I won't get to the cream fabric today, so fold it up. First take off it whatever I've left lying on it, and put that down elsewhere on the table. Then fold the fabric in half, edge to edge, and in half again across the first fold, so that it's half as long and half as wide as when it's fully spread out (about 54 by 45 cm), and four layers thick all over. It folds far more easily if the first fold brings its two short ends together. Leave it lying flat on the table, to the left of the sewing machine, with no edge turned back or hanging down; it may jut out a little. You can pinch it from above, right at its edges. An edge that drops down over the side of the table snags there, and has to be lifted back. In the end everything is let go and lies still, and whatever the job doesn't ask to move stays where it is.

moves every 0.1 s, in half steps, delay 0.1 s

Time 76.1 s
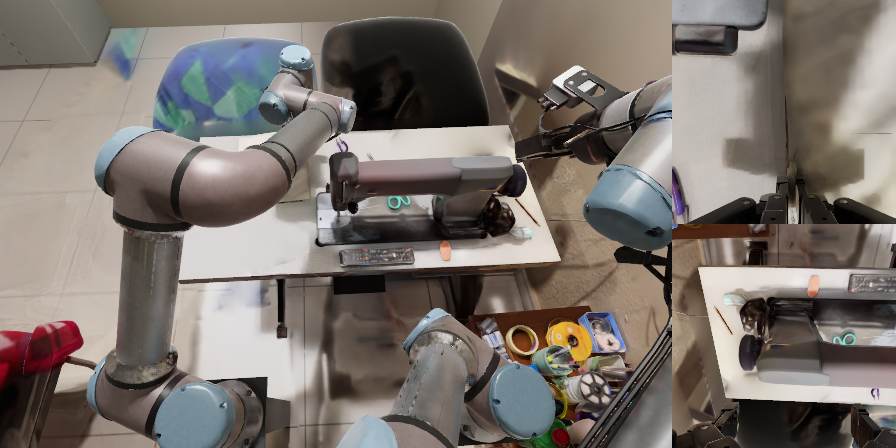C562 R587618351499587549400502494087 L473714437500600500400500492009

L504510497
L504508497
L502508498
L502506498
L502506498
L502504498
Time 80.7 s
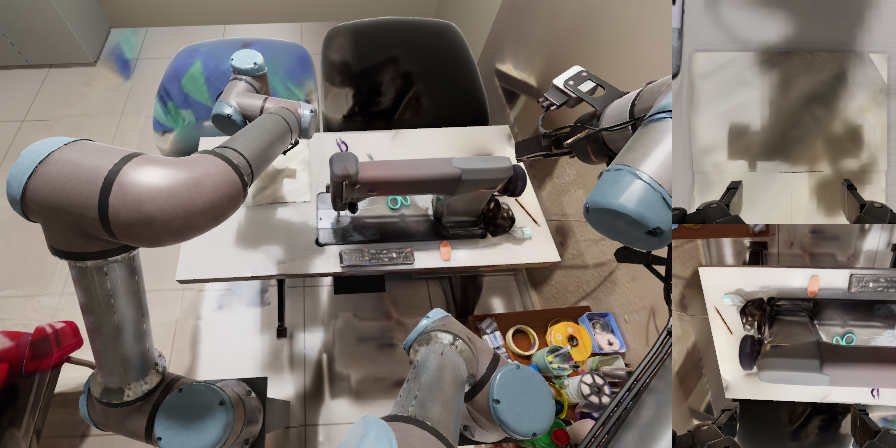C562 R587618351499587549400502494087 L448706422500600500400500491080

L498510500
L500506500
hold
hold
hold
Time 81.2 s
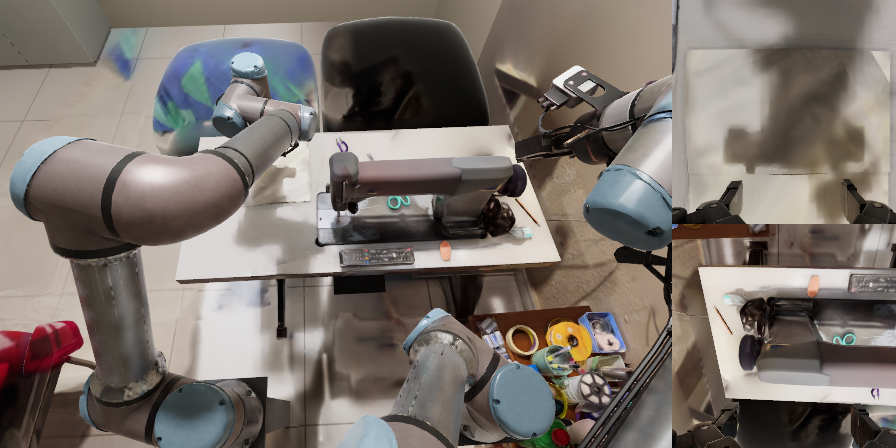C562 R587618351499587549400502494087 L448708422500600500400500491080

hold
hold
L500506500500500500460
L500514500500500500460
L500522500500500500460
L500528500
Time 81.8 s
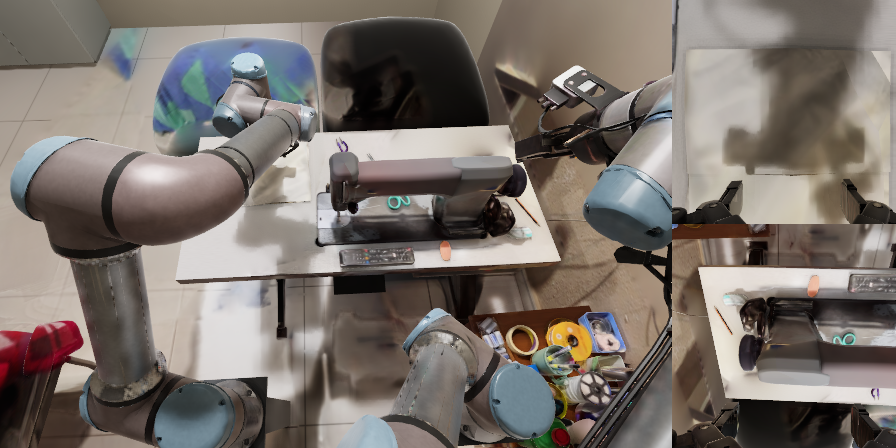C562 R587618351499587549400502494087 L448709422500600500400500491076

L500528498500500500460
L500528500500500500460
L500524500500500500475
L500522500500500500475
L500520500500500500479
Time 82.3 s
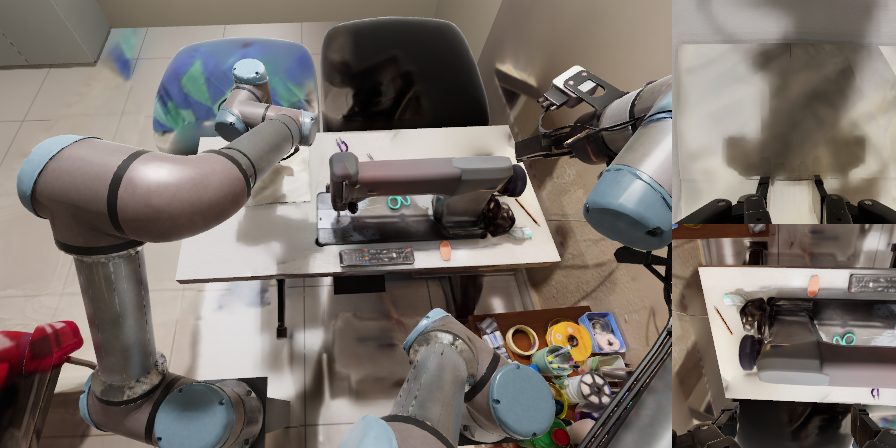C562 R587618351499587549400502494087 L448712422500600500400500491031

L500520500500500500490
L500518498
L500516498
L500514498
L500514500
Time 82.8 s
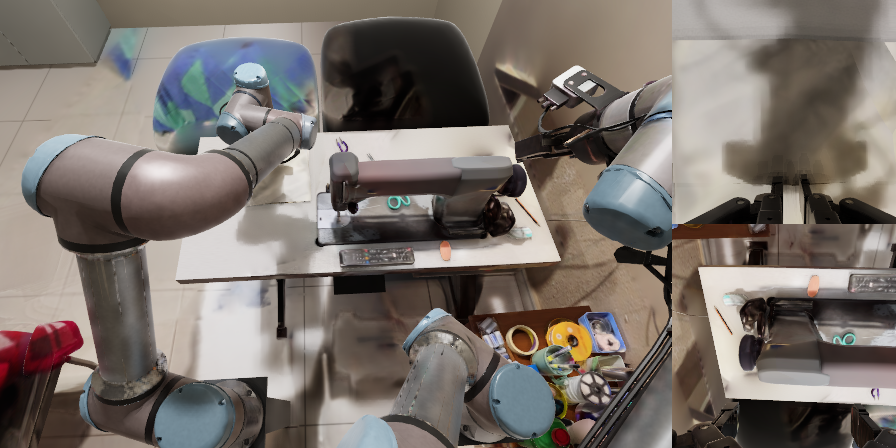C562 R587618351499587549400502494087 L448715422500600500400500491015

L500512500
L500512500
L500510500
L500510500
L500510500
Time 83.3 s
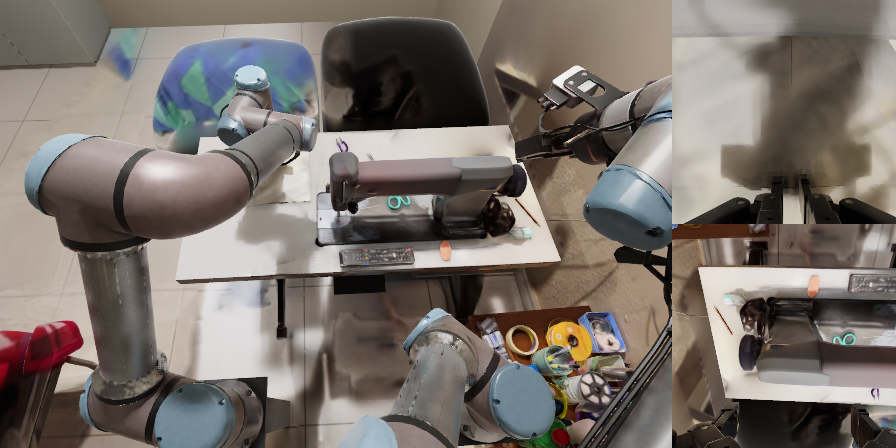C562 R587618351499587549400502494087 L448717422500600500400500491015

L500510500
L500510500
L500510500
L500510498
L500510498
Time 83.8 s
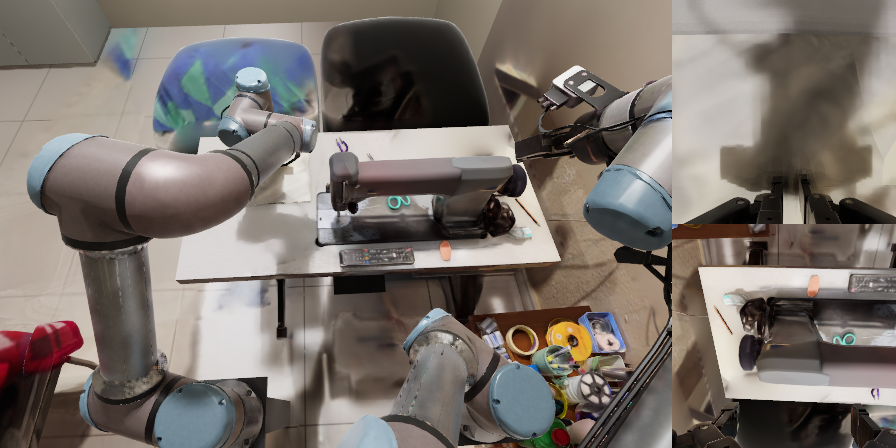C562 R587618351499587549400502494087 L448718422500600500400500491015

L500510498
L500508498
L500506498
L500504498
hold
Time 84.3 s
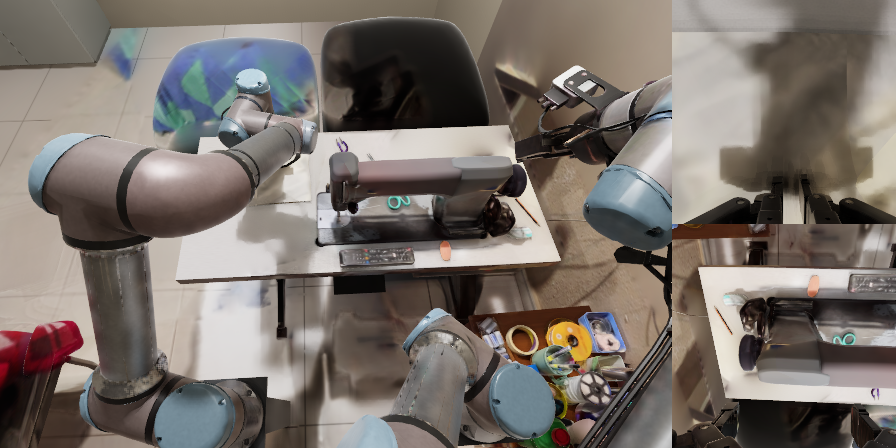C562 R587618351499587549400502494087 L448719422500600500400500491015

hold
hold
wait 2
L500472502
L500446502
L502408498500500500510
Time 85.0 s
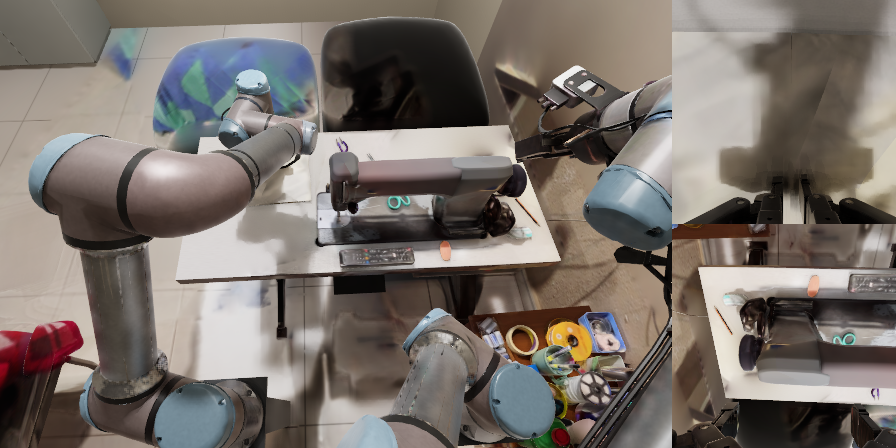C562 R587618351499587549400502494087 L448719422500600500400500491015

L506372499502500500510
L509350493502500500531
L512338486502500500531
L513330482502500500540
L515326478502500500540
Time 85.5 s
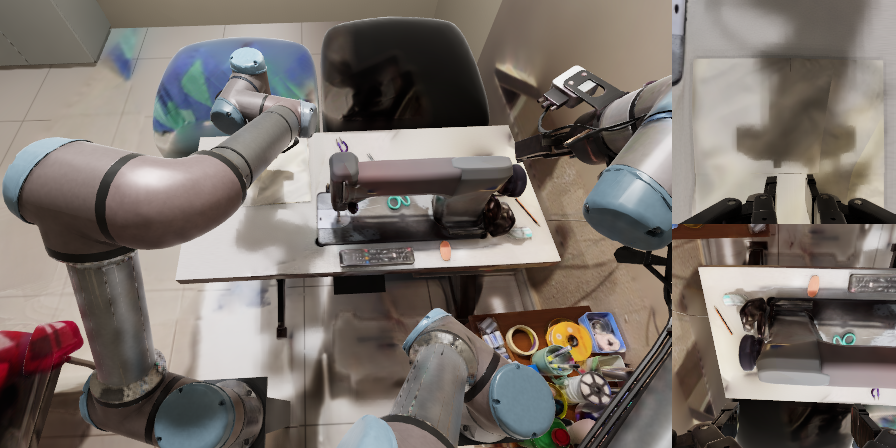C562 R587618351499587549400502494087 L448702421499600499400499491029

L513340480502500500540
L513354480502500498534
L508394487502500498528
L507428491502500498518
L503456495502500500511
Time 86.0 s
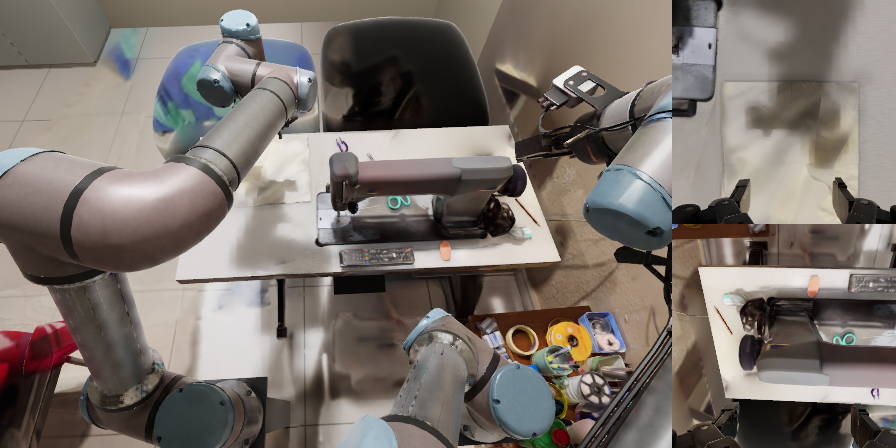C562 R587618351499587549400502494087 L450681418500600499400500491073

L504474499
L502482502
L502486502
L500490502
L500494502
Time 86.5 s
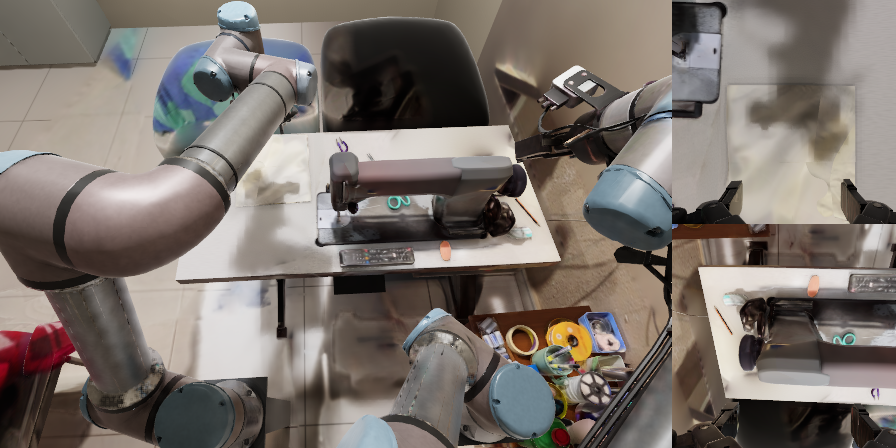C562 R587618351499587549400502494087 L450677417500600500400500491080

hold
hold
hold
hold
hold
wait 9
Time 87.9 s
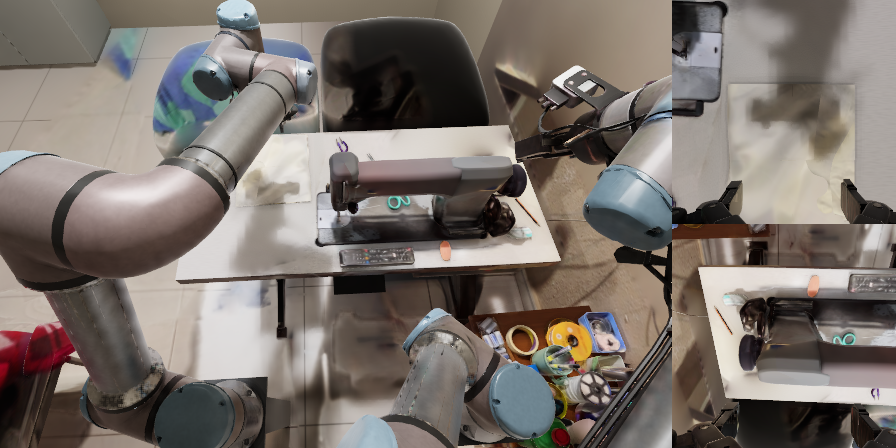C562 R587618351499587549400502494087 L450677418500600500400500491080

hold
hold
hold
hold
hold
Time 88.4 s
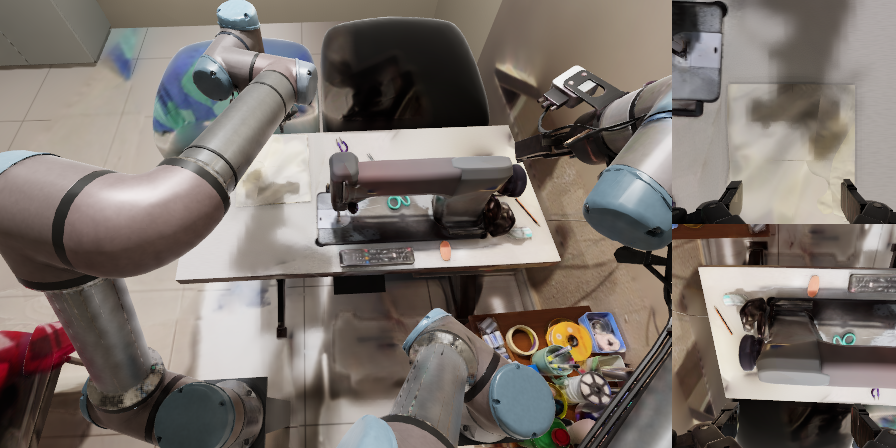C562 R587618351499587549400502494087 L450677418500600500400500491080

done
